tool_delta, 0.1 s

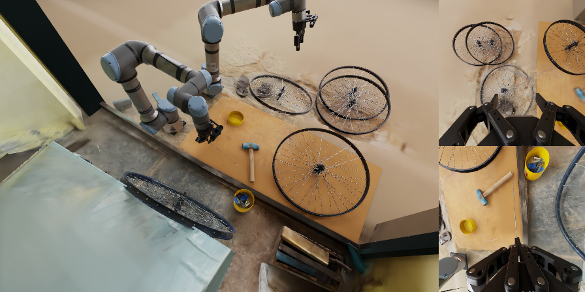R -65 930 591, 6 99 12, -56 13 -82, 2. L 513 813 1212, 31 94 -15, -44 0 -90, 87. Camera 1251, 0 86 51, 100 0 0

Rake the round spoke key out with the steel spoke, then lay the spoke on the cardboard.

R607403549500502444499 L500500500
